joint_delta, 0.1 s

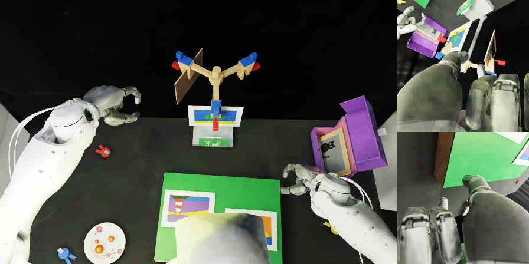R joints 39 -65 39 106 -80 15 -34, 433 -229 90, -6 43 -90, -89 39 24, 45, tips -51 -70 200, -47 -123 200, -22 -77 99, -1 -79 92, 17 -86 81. L joints 112 -65 -12 87 -72 18 0, 566 236 341, 16 -51 -84, 99 8 14, 27, tips -45 81 195, -43 115 196, -20 76 100, 0 78 94, 19 84 83. Camera 49 44 1232, 45 1 -90, 2 -100 -1

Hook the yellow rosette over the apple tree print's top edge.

R415514581520417566502502t500499500i500501500 L500500500500500500500501t500500500i500499500m500500500l500500500
